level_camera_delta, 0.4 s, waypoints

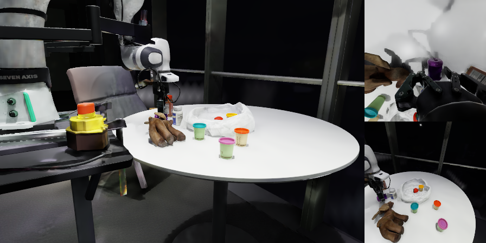R -94 271 1073, 1 100 0, -1 0 100, 62. Camera 296, 0 26 97, 100 0 0

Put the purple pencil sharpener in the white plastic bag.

R501505502500500501451
